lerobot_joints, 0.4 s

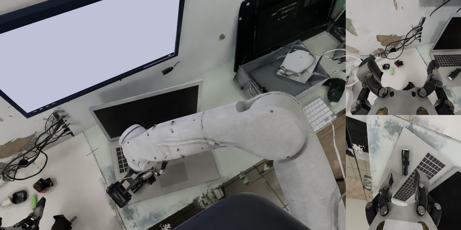R joints 42 -90 -47 -89 12 -36 35, 384 21 103, -5 17 -99, 96 28 0, 56. L joints 83 -84 -122 -127 50 -32 -62, 460 340 229, 93 -27 -24, -27 -96 1, 120. Camera 189 12 914, 38 -22 -90, -50 -86 0
{"right_j1.pos": 41.9, "right_j2.pos": -90.1, "right_j3.pos": -47.1, "right_j4.pos": -88.8, "right_j5.pos": 12.3, "right_j6.pos": -35.9, "right_j7.pos": 35.4, "right_grip.pos": 47, "left_j1.pos": 83.1, "left_j2.pos": -84.4, "left_j3.pos": -122.3, "left_j4.pos": -127.0, "left_j5.pos": 50.3, "left_j6.pos": -31.8, "left_j7.pos": -61.9, "left_grip.pos": 100}

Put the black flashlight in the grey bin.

{"right_j1.pos": 37.1, "right_j2.pos": -90.8, "right_j3.pos": -48.8, "right_j4.pos": -87.4, "right_j5.pos": 8.0, "right_j6.pos": -33.6, "right_j7.pos": 32.7, "right_grip.pos": 47, "left_j1.pos": 83.1, "left_j2.pos": -84.4, "left_j3.pos": -122.3, "left_j4.pos": -127.0, "left_j5.pos": 50.3, "left_j6.pos": -31.8, "left_j7.pos": -61.9, "left_grip.pos": 100}
